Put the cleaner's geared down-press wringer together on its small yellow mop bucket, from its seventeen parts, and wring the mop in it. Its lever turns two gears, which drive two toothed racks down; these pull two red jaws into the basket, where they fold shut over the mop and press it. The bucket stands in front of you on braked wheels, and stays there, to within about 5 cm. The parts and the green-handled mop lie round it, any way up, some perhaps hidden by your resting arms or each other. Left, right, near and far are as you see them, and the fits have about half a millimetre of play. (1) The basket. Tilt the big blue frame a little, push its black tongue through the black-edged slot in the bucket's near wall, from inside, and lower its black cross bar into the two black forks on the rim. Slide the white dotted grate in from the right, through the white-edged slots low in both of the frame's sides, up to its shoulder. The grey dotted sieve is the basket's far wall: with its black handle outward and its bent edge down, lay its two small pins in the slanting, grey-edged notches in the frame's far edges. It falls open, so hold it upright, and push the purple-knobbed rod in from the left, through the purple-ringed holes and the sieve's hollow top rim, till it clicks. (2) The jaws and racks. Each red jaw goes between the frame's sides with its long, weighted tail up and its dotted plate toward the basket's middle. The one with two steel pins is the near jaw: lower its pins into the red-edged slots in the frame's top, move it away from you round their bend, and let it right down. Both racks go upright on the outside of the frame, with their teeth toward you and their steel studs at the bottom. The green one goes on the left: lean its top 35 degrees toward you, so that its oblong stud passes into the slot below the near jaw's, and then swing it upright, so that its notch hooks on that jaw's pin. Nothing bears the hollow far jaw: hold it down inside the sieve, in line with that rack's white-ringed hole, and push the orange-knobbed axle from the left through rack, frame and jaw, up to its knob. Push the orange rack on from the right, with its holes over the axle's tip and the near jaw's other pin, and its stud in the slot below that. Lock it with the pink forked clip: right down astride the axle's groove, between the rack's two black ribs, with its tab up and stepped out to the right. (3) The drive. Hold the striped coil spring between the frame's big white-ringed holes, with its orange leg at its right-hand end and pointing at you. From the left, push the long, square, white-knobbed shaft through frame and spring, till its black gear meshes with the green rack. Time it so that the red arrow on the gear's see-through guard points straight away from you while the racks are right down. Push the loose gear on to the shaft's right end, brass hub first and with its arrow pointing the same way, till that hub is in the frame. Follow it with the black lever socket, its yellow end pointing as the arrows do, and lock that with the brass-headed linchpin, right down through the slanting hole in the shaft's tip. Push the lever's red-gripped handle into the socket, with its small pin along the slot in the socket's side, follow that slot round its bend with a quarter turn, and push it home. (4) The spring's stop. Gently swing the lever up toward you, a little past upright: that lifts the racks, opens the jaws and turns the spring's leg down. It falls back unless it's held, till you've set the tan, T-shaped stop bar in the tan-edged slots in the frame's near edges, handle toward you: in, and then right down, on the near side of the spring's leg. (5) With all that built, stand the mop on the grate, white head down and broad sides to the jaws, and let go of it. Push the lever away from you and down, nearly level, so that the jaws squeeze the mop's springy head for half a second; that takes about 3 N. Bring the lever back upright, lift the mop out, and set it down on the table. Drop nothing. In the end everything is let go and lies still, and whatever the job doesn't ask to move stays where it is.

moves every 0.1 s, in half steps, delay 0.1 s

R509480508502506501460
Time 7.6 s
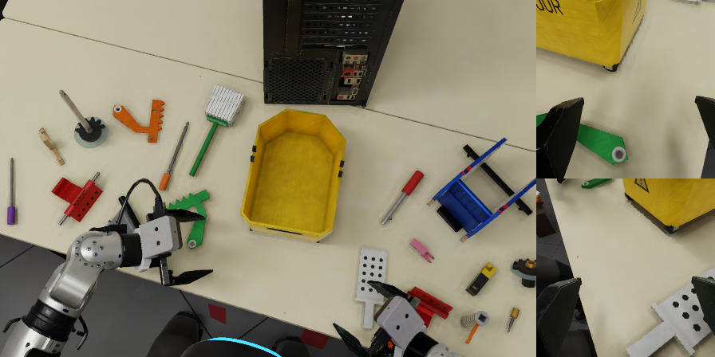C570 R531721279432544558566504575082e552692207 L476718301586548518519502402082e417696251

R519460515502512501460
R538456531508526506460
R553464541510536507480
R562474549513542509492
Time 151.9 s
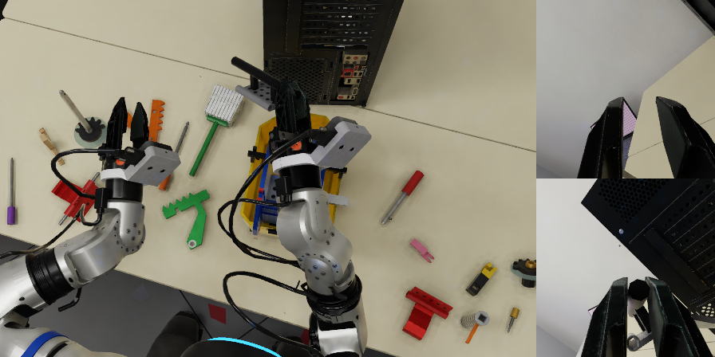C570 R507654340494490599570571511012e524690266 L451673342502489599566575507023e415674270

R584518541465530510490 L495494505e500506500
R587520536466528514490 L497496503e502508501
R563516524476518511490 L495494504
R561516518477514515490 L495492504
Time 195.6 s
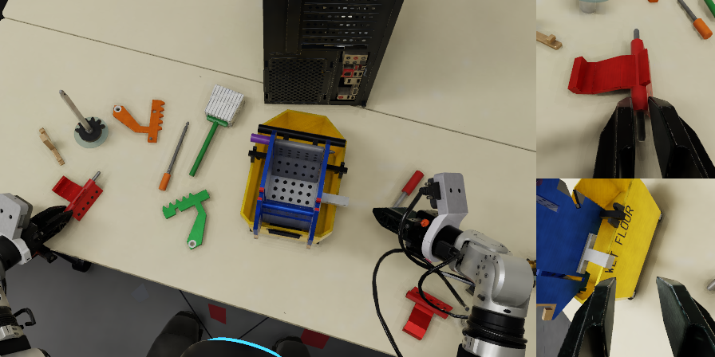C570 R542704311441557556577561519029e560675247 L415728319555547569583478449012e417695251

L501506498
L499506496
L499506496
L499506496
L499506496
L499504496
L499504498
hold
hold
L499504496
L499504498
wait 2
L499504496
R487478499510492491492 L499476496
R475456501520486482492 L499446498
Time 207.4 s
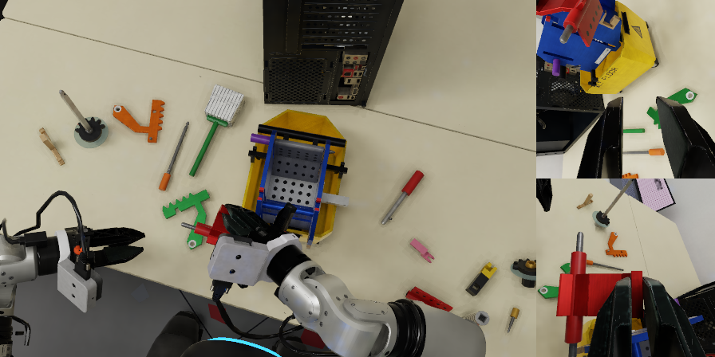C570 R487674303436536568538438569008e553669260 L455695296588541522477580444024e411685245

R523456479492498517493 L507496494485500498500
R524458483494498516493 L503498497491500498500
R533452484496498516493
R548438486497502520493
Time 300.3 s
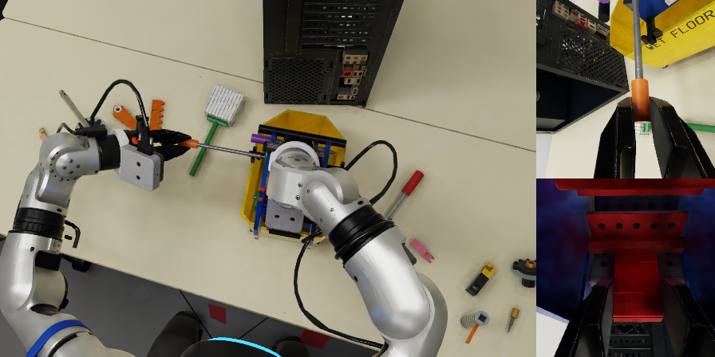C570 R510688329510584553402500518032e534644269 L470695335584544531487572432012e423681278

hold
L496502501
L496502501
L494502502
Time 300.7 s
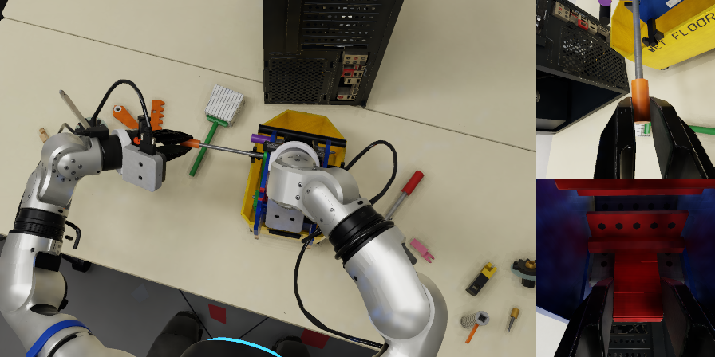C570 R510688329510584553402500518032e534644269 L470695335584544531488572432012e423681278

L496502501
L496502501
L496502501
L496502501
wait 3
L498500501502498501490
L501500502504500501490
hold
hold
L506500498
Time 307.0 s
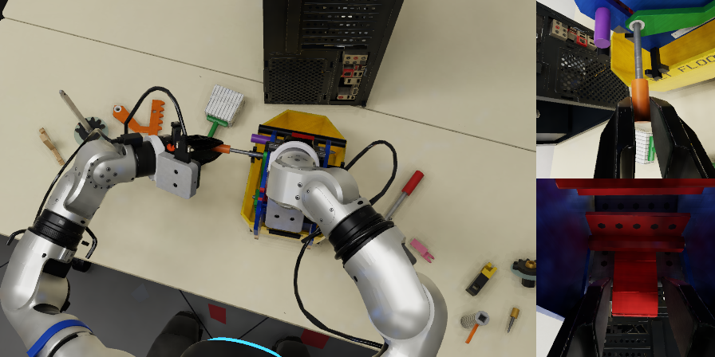C570 R510688329510584553402500519037e534644269 L482695333584544532487573433012e423682278

R500502500500500500506 L524502495502498499490
R500502500500500500506 L524500495
R500502500500500500507 L524500495
R500502500500500500507 L524502497
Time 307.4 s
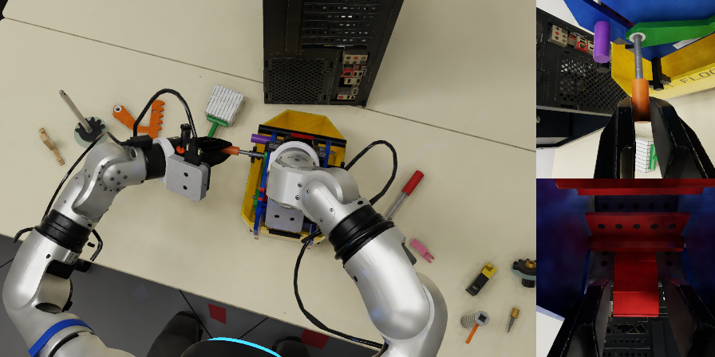C570 R510688329510584553402500519037e534644269 L486695332584544533487574434012e424682278

R500502500500500500506 L518500497
R500502500500500500507 L508500500
R500502500500500500507
R500502500500500500506 L502500501
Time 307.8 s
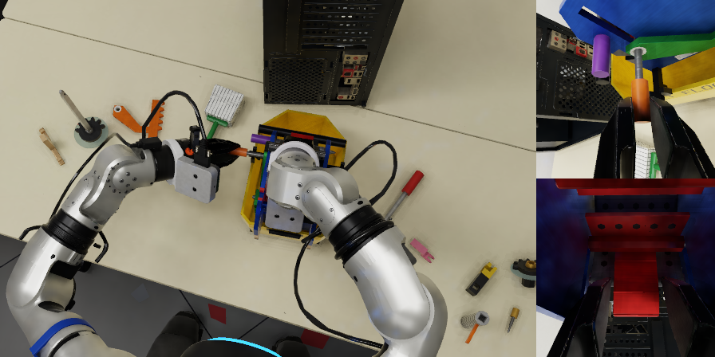C570 R510688329510584553402500519037e534644269 L488695332584544533488574434012e425683279

R500502500500500500507 L506500500
R500502500500500500507 L508500500
R500502500500500500506 L510500499
R500502500500500500506 L510500499
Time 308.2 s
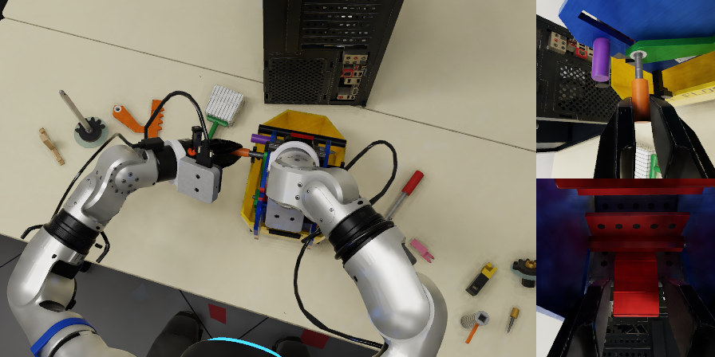C570 R510688329510584553402500519037e534644269 L489695332584544533488574434012e425683279

R500502500500500500507 L510500499
R500502500500500500507 L508500500
R500502500500500500506 L508500498
R500502500500500500506 L510500499
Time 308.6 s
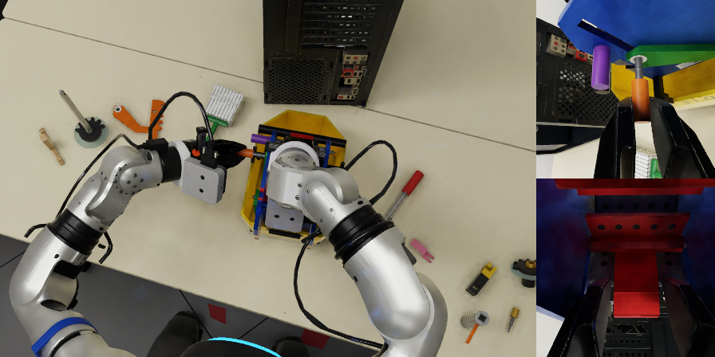C570 R510688329510584553402500519037e534644269 L491695331584544533488574434012e425683280

R500502500500500500507 L510500499
R500502500500500500507 L506500498
R500502500500500500506
R500502500500500500506
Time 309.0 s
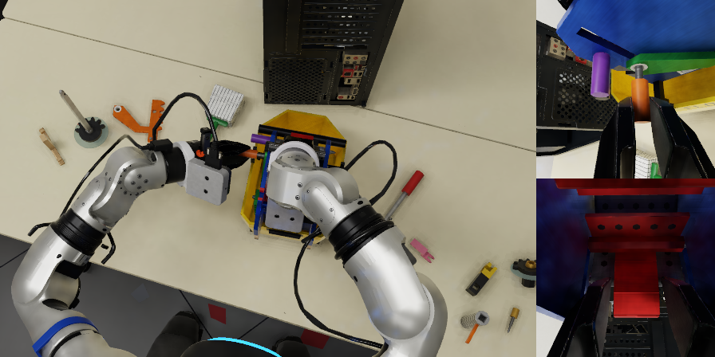C570 R510688330510584553402500519037e534644269 L492695331584544533488574433012e426683280

R500502500500500500507
R500502500500500500507
R500502500500500500506
R500502500500500500507 L504500499
R500502500500500500507 L508500498
R500502500500500500507 L510500499
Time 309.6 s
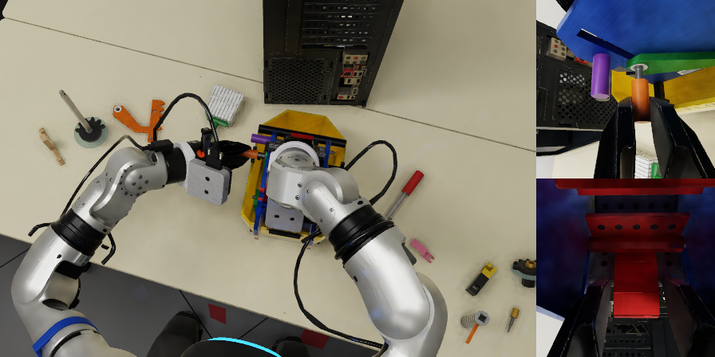C570 R510688330510584553402500519037e534644269 L492695331584543534488574434012e426683280

R500502500500500500507 L512500499502502499490
R500502500500500500506 L513500496
R500502500500500500507 L512498497
R500502500500500500507 L512498497
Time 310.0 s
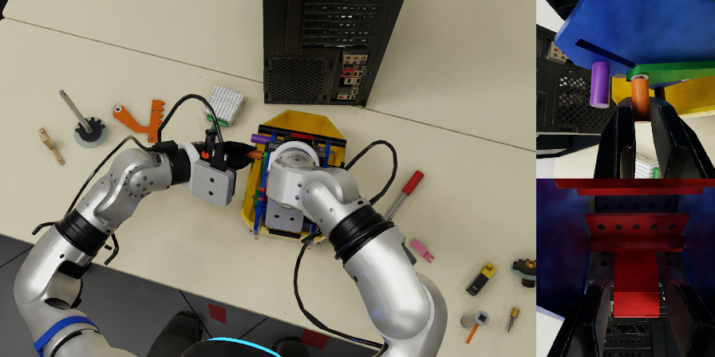C570 R510688330510584553402500519037e534644269 L494695331584543534488574434012e427684280

R500502500500500500506 L510500497
R500502500500500500506 L510500497
R500502500500500500507 L510500497
R500502500500500500507 L508498498
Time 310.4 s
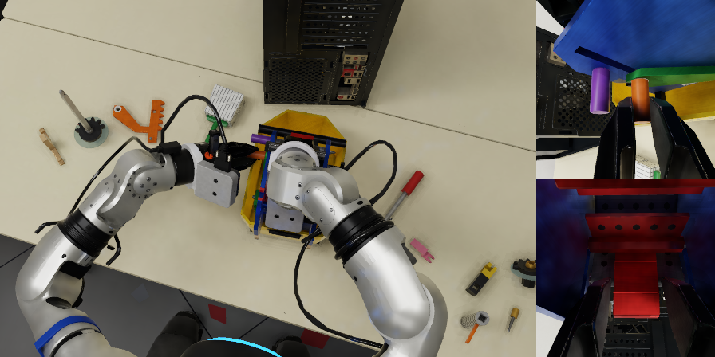C570 R510688330510584553402500519037e534644269 L495695331584543534488575434012e427684281

R500502500500500500507 L506500498
R500502500500500500506 L506498498
R500502500500500500506 L506498498
R500502500500500500507 L506500498
R500502500500500500507 L506500498
R500502500500500500506 L506498498
R500502500500500500506 L506498498
R500502500500500500507 L505500496
R500502500500500500507 L505500496
R500502500500500500506 L506498498
R500502500500500500506 L506498498
R500502500500500500507 L505500496
R500502500500500500507 L505498496
R500502500500500500507 L506498498
R500502500500500500506 L501500498
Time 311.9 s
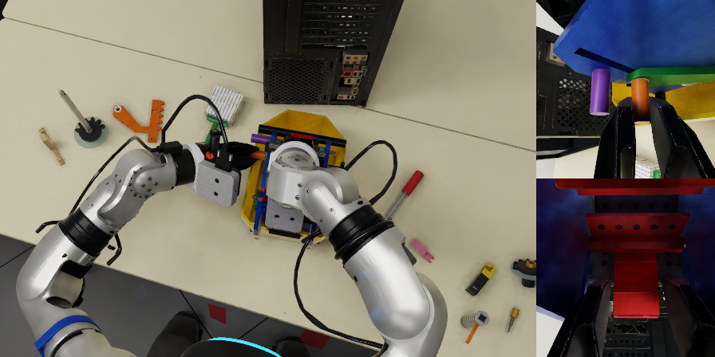C570 R510688330510584553402500519037e534644269 L495695331583544534488574434012e427684281

R500502500500500500507 L499500498
R500502500500500500507 L499498498499502498514
R500502500500500500506 L500500500499502498510
R500502500500500500506 L498500501499500498506
R500502500500500500507 L495500505
R500502500500500500507 L495498505
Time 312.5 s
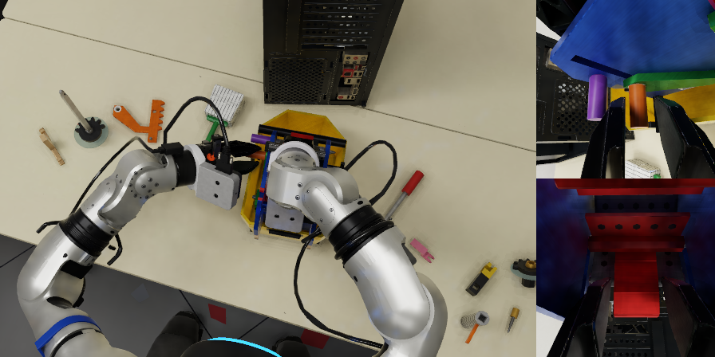C570 R510688330510584553402500519037e534643269 L496695330584543532487575435021e427684280

R500502500500500500506 L495498505
R498480486500500500507 L472484496
R494460473500500500507 L448472484
R498438455499502502507 L451472489494492493504
R498424449500502506506 L468476503488486487500
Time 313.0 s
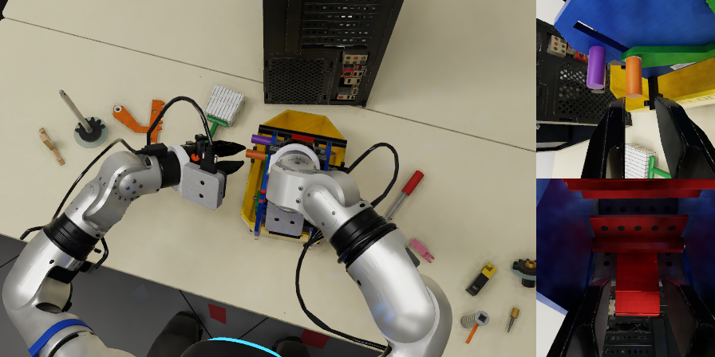C570 R511685327511584553402500520040e535642267 L489694329583544535488574434022e423682278

R498440451498502509500 L479484514486482487500
R506450446497504511500 L479490522484478488500
R515452442498506513500 L482494524482476488500
R518454441498506513500 L482498524482476488500
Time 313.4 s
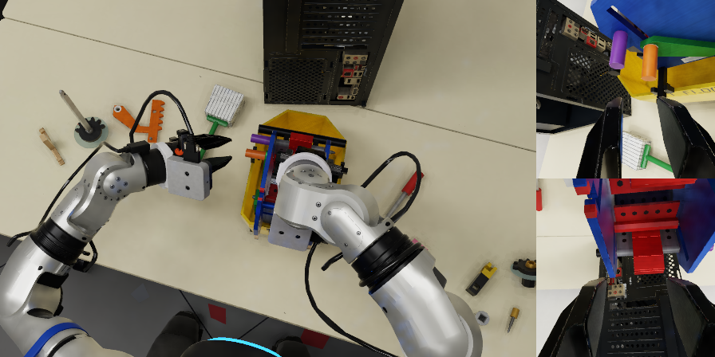C570 R514674319510584553403495525043e540636261 L485691332582541540501568427024e421681276

R528484444500498506500 L484500525482476487500
R542508449501490502500 L483502528482474487500
R542520457502488499500 L486502525482478487500
R541534468503486495500 L485502527482476488500
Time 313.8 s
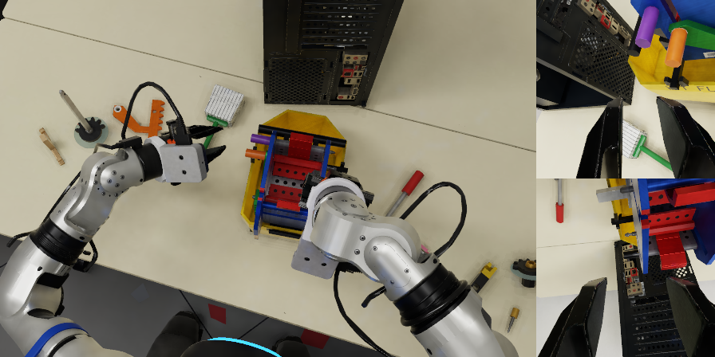C570 R521671310506585553404490528043e549636252 L482691336578540547517560422024e421681276

R543546475505488495500 L485502527482476488500
R546550479504490493500 L485502527482476488500
R547554482503496495500 L482506526482476488500
R548556486501502498500 L480506526482474488500
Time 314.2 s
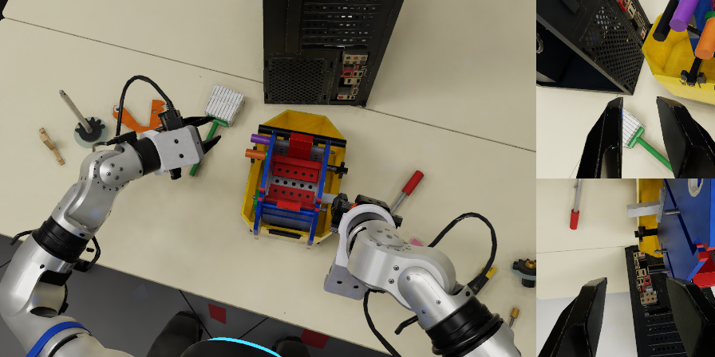C570 R530679306505584555404490525043e556640245 L480692341574540554532549419024e422682277

R547554491502506499500 L482508526485474490500
R548554493502510499500 L480508526485474490500
R548556495502512501500 L479512527483472490500
R545550496502512501500 L477512523483474490500
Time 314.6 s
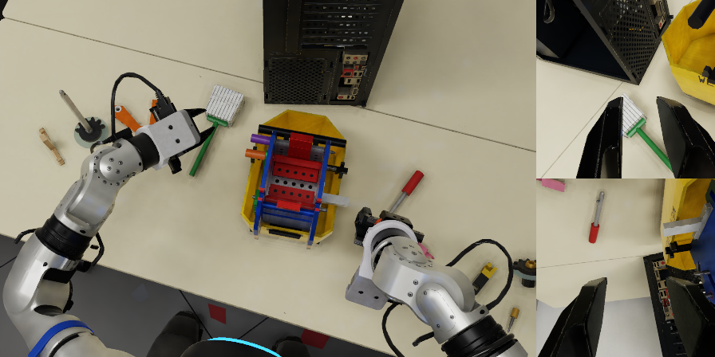C570 R539690304507584554406488531043e560644240 L476694345567542561547539421024e424683278

R543548496502512501500 L476518524481470491500
R545550498502512501500 L468524528481466491500
R529532498502508499500 L465530529479462491500
R513510501 L460536526477460492500
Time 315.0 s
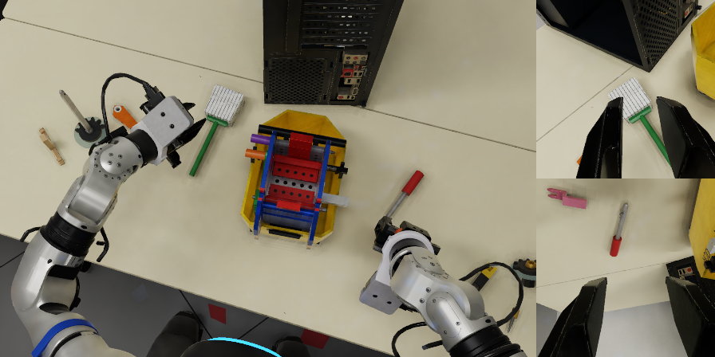C570 R547699303511584554409486539043e562648238 L472698349557546568564527428024e426684279

L458538522477458494500
L457540518476458496500
L458538514476460496500
L459538508475460499500
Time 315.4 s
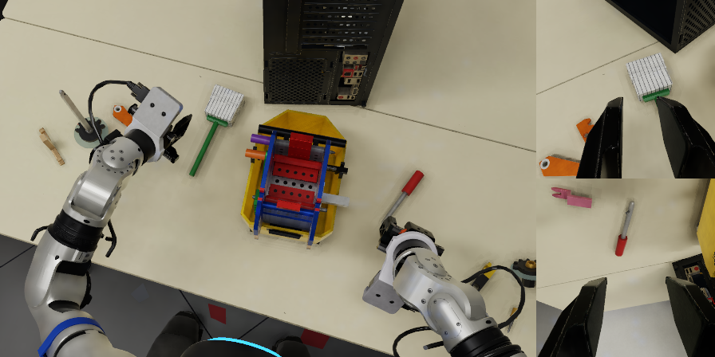C570 R549700304512583554410486541043e562648238 L464705353541554574581515444024e429686280

L461536501473462499500
L463534496471464500500
L464532490470464502500e533508515
L466532483470464502500e536508517
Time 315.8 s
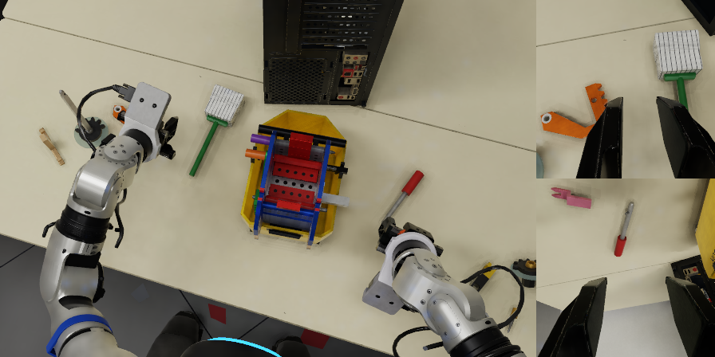C570 R548700303512583554409487540043e562648238 L458711353525565571593506462024e433688283

L461530480469464507500
L456526477469464507500
L466528474469468507500
L468528476471470506500
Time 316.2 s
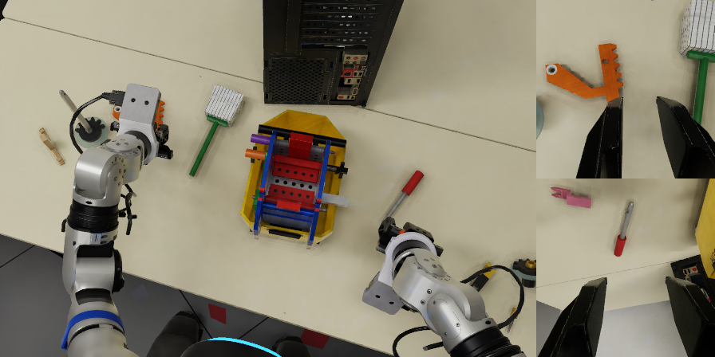C570 R548700303512583554409487540043e562648238 L452716350510578561598500483024e439688285

L475520484481480507500
L484520494490490507500
L492520500495496505500
L497520503497498505500
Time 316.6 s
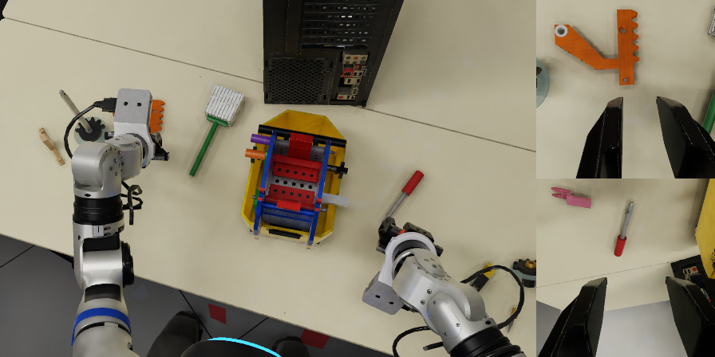C570 R548700303512583554409487540043e562648238 L448720347503585553600500495024e442688287

L499518504498500507500e489494499
L501518504498500507500e489494499
L505518503
L505518503499502502500
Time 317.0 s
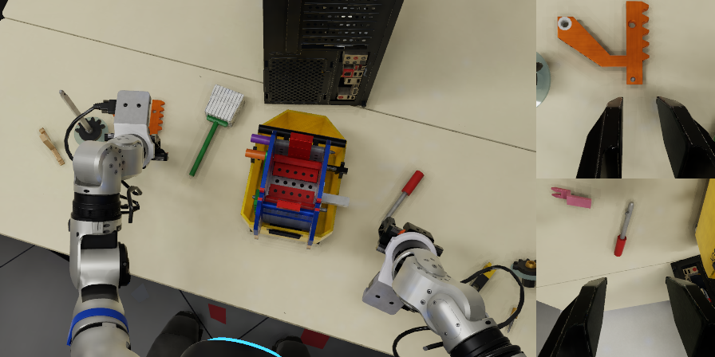C570 R548700303512583554409487540043e562648238 L447723348500586551600501497024e441687287

L499512502
L501504502
hold
hold
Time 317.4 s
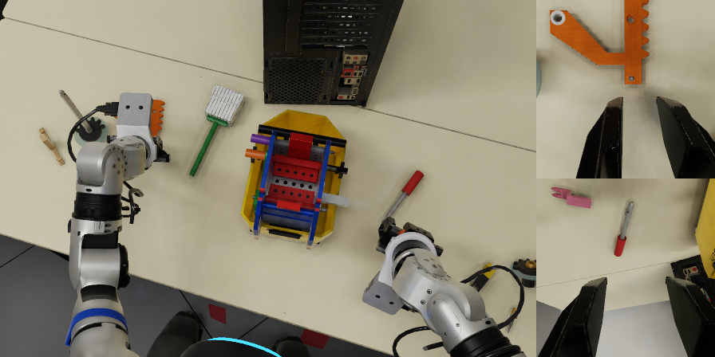C570 R548700303512583554409487540043e562648238 L447725348500586550600501498024e441688287

hold
L499512511
L496524516
L493528519502502506500
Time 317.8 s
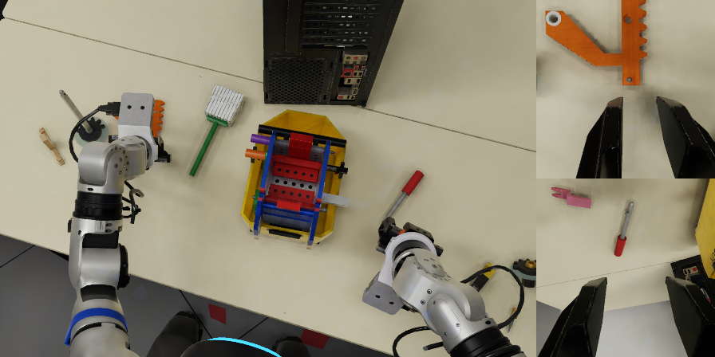C570 R548700303512583554409487540043e562648238 L448726348501587550600501496024e441687287

L494516514502500506500
L494512514
L495512512
L497514511
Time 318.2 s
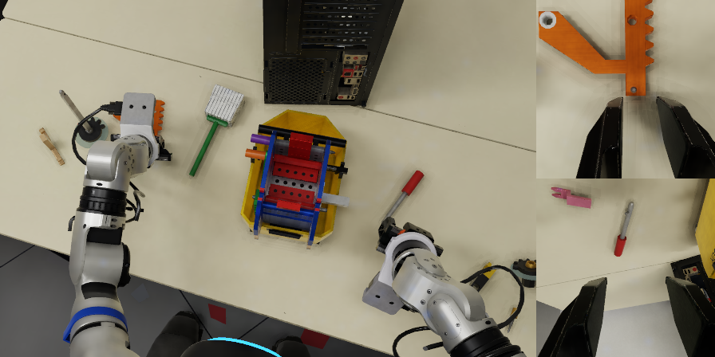C570 R548700303512583554409487540043e562648238 L447730350500587550600502497024e441686288

L499512513
L501508510
L500510508
L500512508
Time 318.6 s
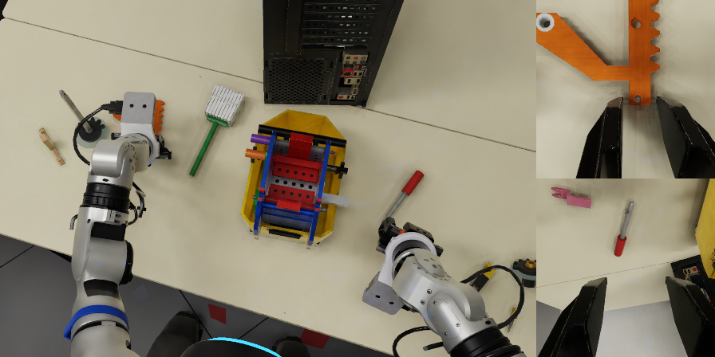C570 R548700303512583554409487540043e562648238 L447732352500586550600502497024e442685288

L502508508
L502502506
L502502501499502504476
L502502499499502504476
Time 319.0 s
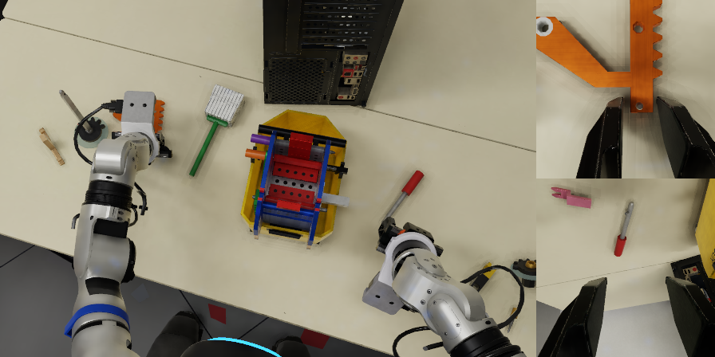C570 R548700303512583554409487540043e562648238 L447733353500586551600502497020e443684289

L502502499499502504486
L502502499499502504486
L502502499499502502486
hold
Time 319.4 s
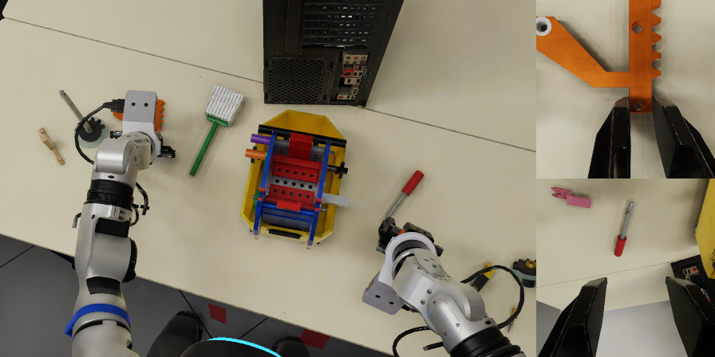C570 R548700303512583554409487540043e562648238 L447733353499586551600503497016e444684289

hold
hold
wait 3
L501472498
L501444498
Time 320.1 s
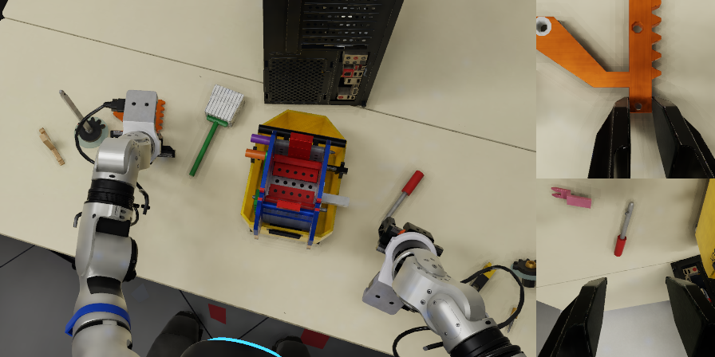C570 R548700303512583554409487540043e562648238 L447733353498586550600504496016e443684289

R489492499498504515493 L509418502509510502490
R479482500494510529493 L513402511521520502490
R479482500494510529500 L515422510521518500490
R475478501495512533500 L519428509523522502490
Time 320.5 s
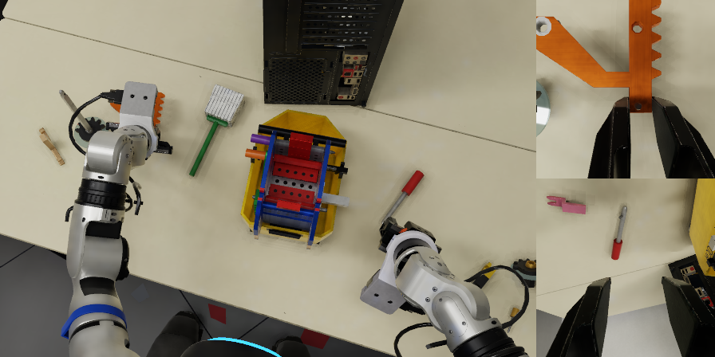C570 R547698303506585553412480543037e562648238 L448723352500585553599507490016e441683289

R471476500492512538500 L521424509528528503490
R467470501492516544500 L523414508532536503490
R465470502490516546500 L533414505532538503490
R461468503491516548500 L535418500532540503490
